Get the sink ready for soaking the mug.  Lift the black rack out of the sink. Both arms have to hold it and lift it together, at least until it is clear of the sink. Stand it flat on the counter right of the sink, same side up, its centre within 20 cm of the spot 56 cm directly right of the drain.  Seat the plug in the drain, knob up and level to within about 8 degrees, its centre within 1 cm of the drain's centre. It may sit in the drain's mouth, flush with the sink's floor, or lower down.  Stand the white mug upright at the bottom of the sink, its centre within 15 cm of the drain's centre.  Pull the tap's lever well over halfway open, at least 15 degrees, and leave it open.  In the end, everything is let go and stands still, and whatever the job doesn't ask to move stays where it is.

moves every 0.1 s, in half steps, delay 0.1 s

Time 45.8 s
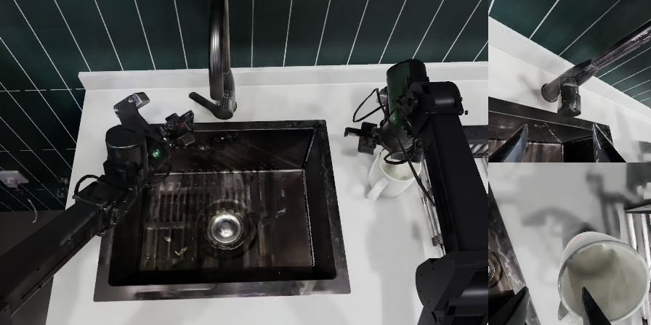C563 R569681351505598521598499480045 L469671364535533588573432497055

hold
hold
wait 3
R502506501
R503512500
R502512501
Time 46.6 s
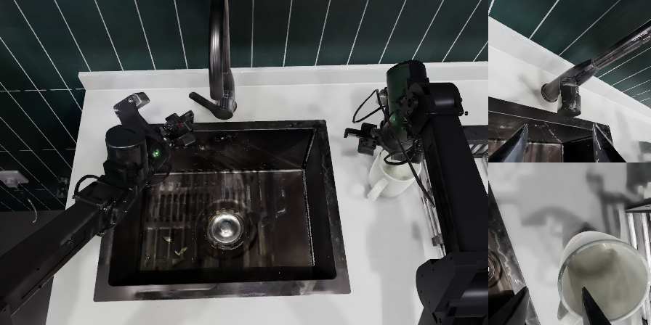C563 R569681351505598521598499480045 L469671364535533588573432497055

R503510502
R502512504
R503512502
R502512504
R502512504
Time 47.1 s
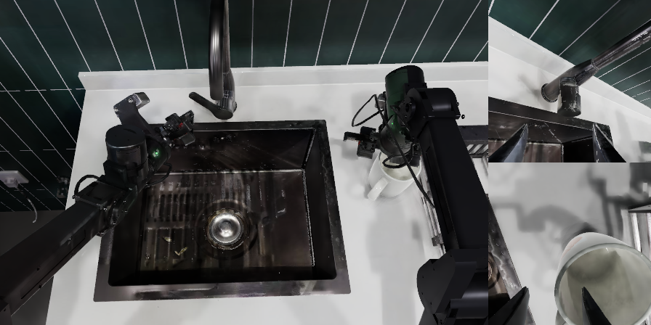C563 R570685351505598521598499480045 L469671364535533588573432497055

R500512503
R500512503
R500512503
R500510503
R502512504
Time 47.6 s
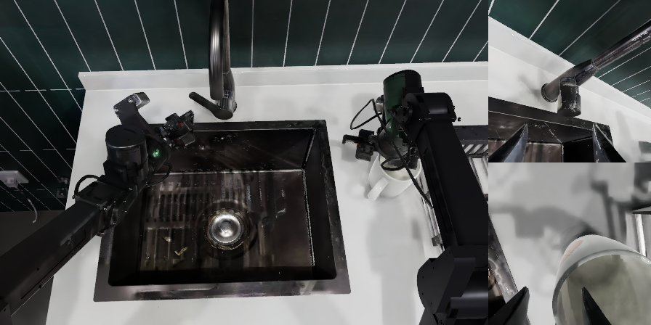C563 R570688352505598521598499480045 L469671364535533588573432497055

R502512504
R502512504
R500512503
R500514503
R500514503
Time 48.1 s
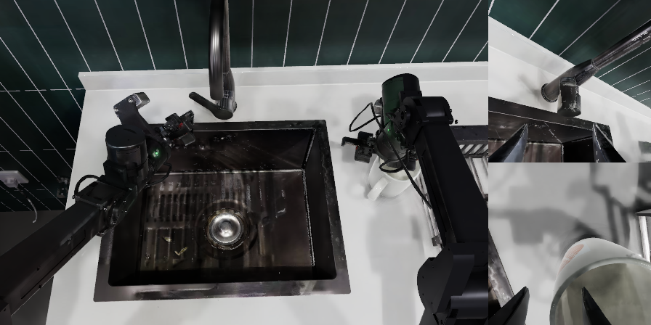C563 R570691352505598522598499480045 L469671364535533588573432497055

R500508503
R500504503
hold
hold
R500502500497500500460
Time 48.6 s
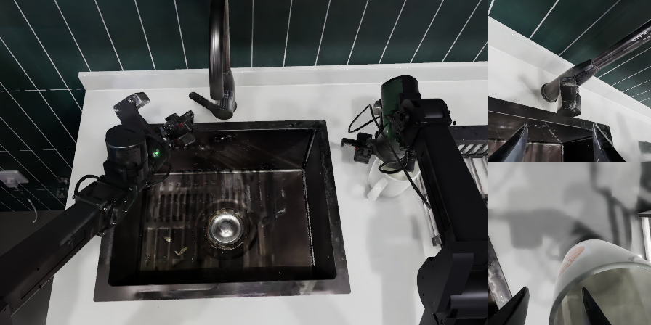C563 R570692352505597522598499480045 L469671364535533588573432497055

R500504500497500500460
R501504498497500500469
R501504498497500500489
R500504500500500500494
R500504500500500500494
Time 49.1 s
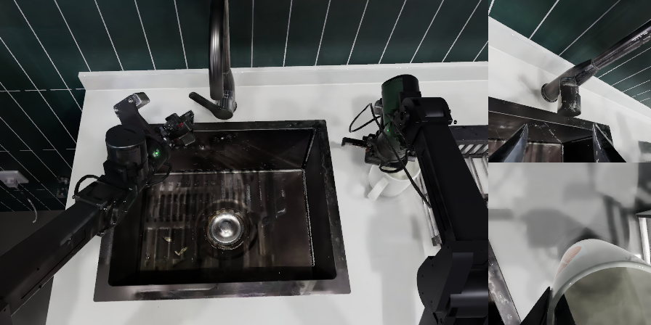C563 R571691352506598521598499480006 L469671364535533588573432497055

R500502500500500500494
R497482500
R494460498
R470452493500494500495
R453452491504492498495
R436468486504490498495
R433476484504490498495
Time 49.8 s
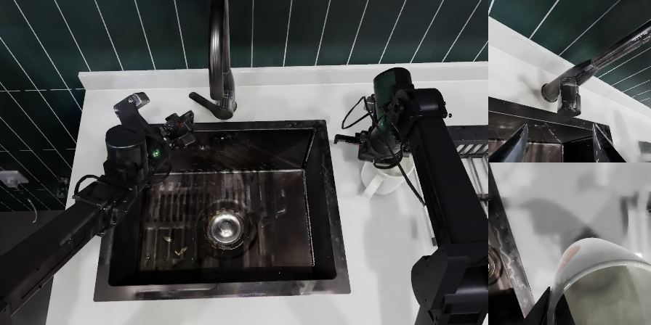C563 R564687351503598519599500485006 L469671364535533588573432497055

R436476486505492496495
R436480486505492496495
R436480486505492496495
R438480487508492496495
R439480489508492496495
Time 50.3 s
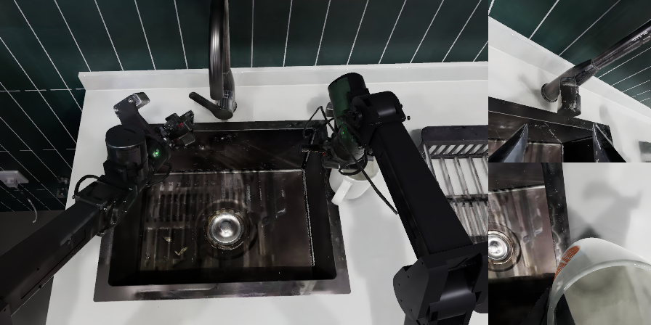C563 R546687347500598518600501495006 L469671364535533588573432497055

R438480490508492496495
R438480490508492496495
R437484492505492496495
R438488490505492496495
R438490490505492496495
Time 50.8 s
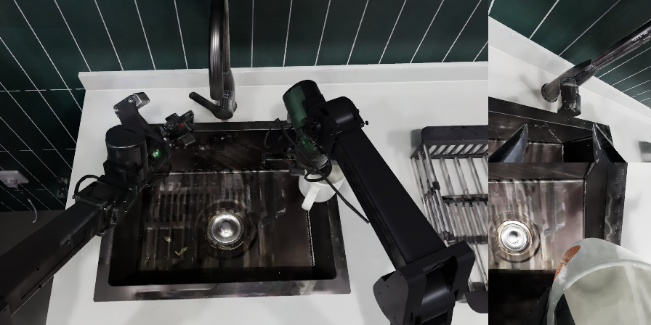C563 R531686344499598519600501503006 L469671364535533588573432497055

R440494491508492496495
R440502491507492497495
R446516493507492497495
R448526497507492497495
R460538501508494499495
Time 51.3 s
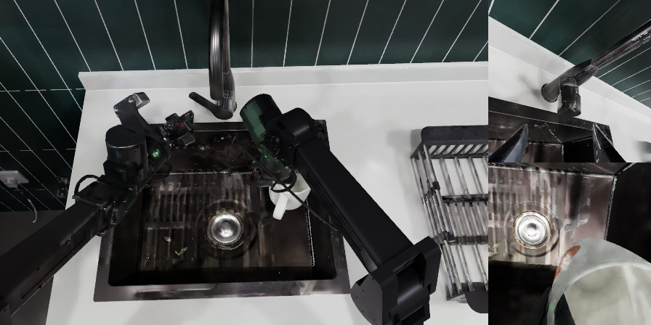C563 R514690339497598518599501513006 L469671364535533588573432497055

R469548502507494497495
R483552507508496499495
R487552511510496500495
R495554511508498499495
R496554512510498500495
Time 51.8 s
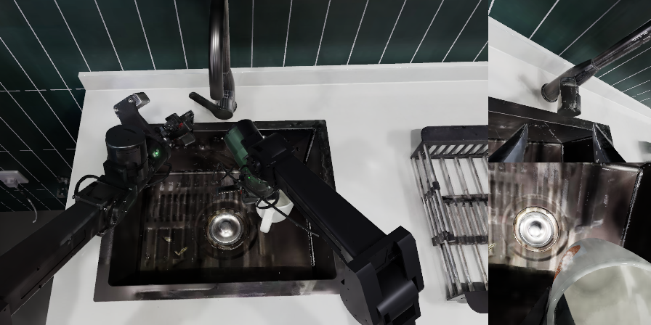C563 R508705337497599517598500518006 L469671364535533588573432497055

R498556513508498499495
R498556513508498499495
R498556516510496500495
R500558514510496500495
R500558514508498499495
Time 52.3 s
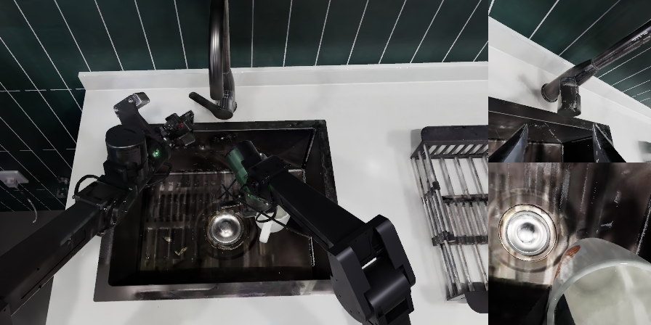C563 R508723336496598517598500520006 L469671364535533588573432497055

R498556516508498499495
R498528516508498499495
R500522514508498499495
R500524514509500501495
R500532514507500500495
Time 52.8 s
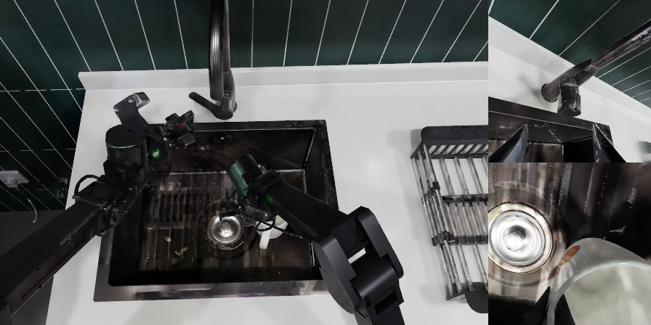C563 R508736337496598518598500522006 L469671364535533588573432497055

R502516511506500499495
R498508513507498500495
R495506514507498500495
R496508512506500499495
R499508509
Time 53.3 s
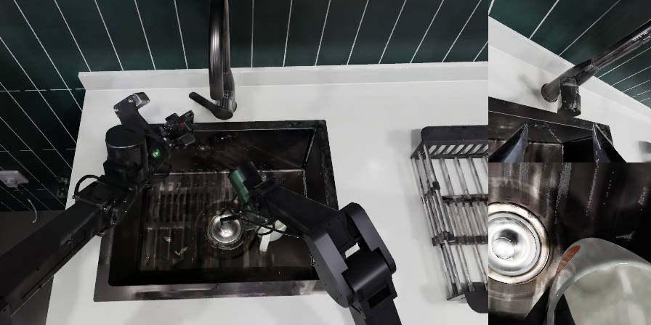C563 R509743337495598518597500523006 L469671364535533588573432497055

R499504512506500499495
R498502513507500500495
R497508510507500500495
R499510509
R499508504
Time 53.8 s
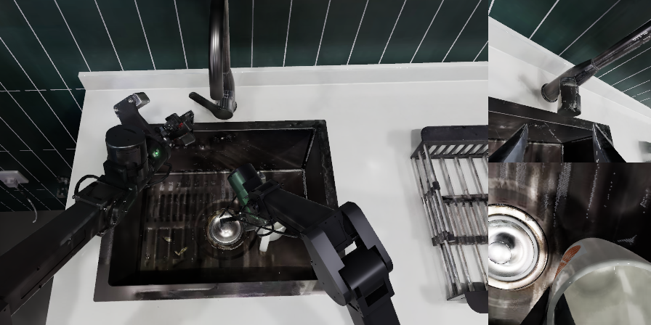C563 R508745337496598520597499523006 L469671364535533588573432497055

R498506503
R499506504
R499506504
R499504504
R499504504
R499506504
R499506504
R499504504502500501535
R499504504502500501535
R503500502501500498525
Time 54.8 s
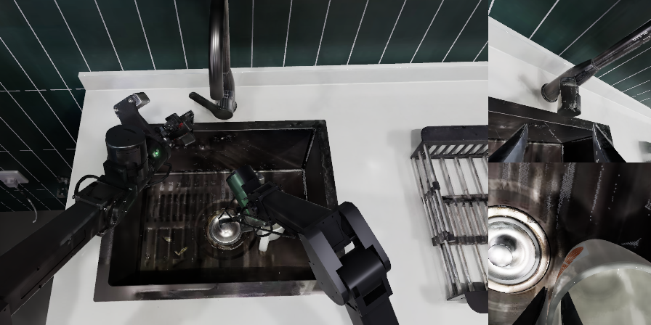C563 R508746338495598521597500524023 L469671364535533588573432497055

R500494503501500498507
R499494502
R500494500
hold
R500472500 L505504511
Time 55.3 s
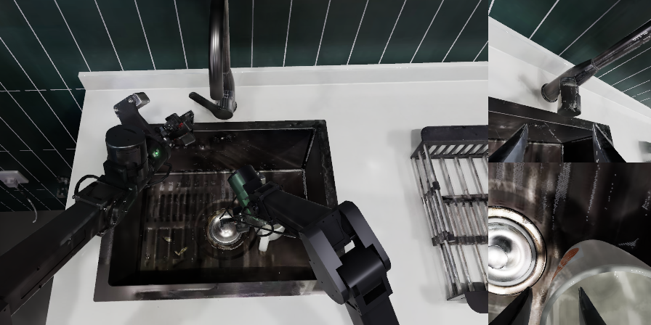C563 R509746338496598521597499523039 L469671364535533588573432497055

R500444500 L509506521
R500422500 L513508527
R503418500 L514506525
R506428495 L512504521
R513432485 L511506523
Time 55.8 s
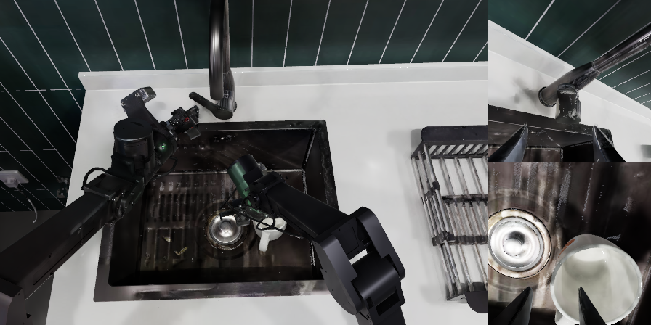C563 R509733338496598522597499523039 L471673369535533588573432497055

R520430480 L510506524
R522432479 L509508521
R526436477 L509508521
R531436473 L511508523
R530438472 L511508523
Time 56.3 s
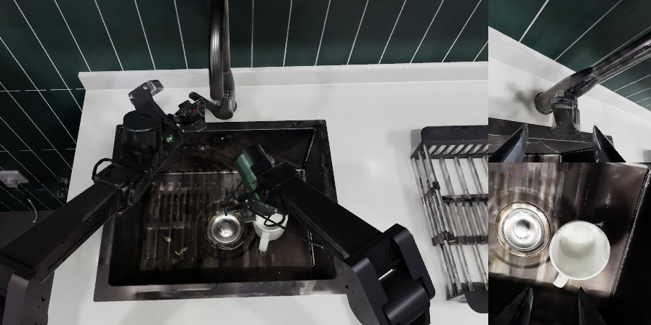C563 R513716334496597522597499523039 L473674374535533588573432497055

R530438472 L509508521
R527444473 L508508520
R525450476 L506508519
R518462481 L505506513
R514470483 L505504513
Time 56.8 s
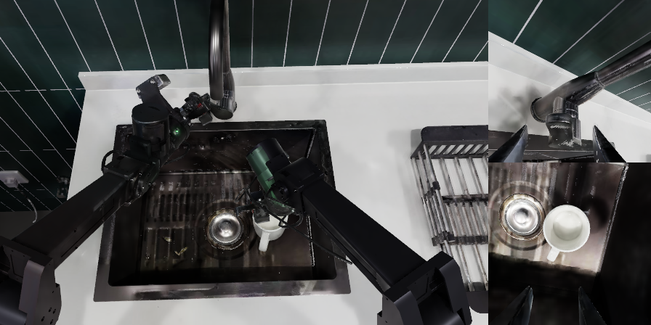C563 R518703329496597522597499523039 L475676379535533588573432497055

R512474487 L505504513
R510476490 L505504511
R507480490 L504504508
R506482492 L503502507
R505484493 L503502507
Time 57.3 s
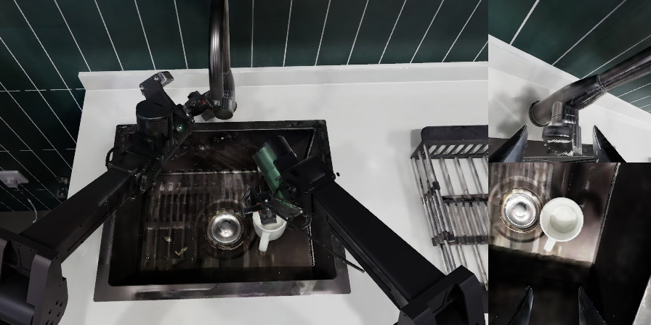C563 R521697326497598522597498523039 L476677381535533588573432497055

R505484493 L501504508
R503484495 L501504508
R503486495 L501502506
R501490498
R498494499
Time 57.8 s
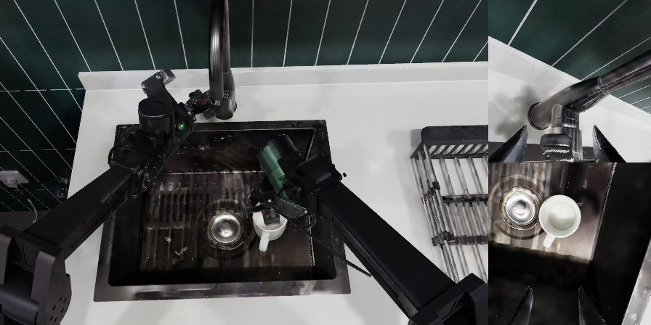C563 R522694325497598522597498523039 L477678383535533588573432497055

hold
hold
hold
L500500500500500500460
L500500500500500500460
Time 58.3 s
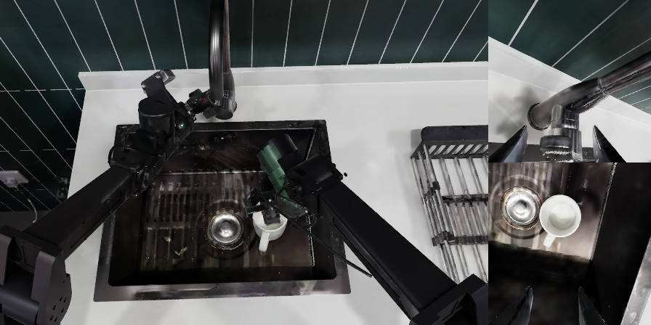C563 R522694325497598521597498523039 L477677383535533588573432497048

L500500500500500500468
L500500500500500500487
L500500500500500500487
L500500500500500500487
L502502494503496500490
L502504487507494500490
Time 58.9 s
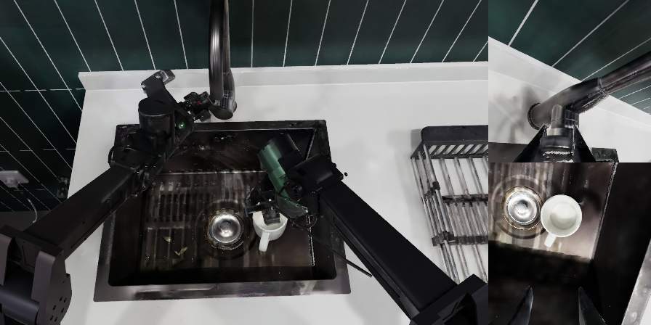C563 R522694325496598521597499523039 L477677383535534588573432497023

L504506481510490500490
L506508477510490500490
L504508481506494499490
L506508482504496501490
L507508480504496501490
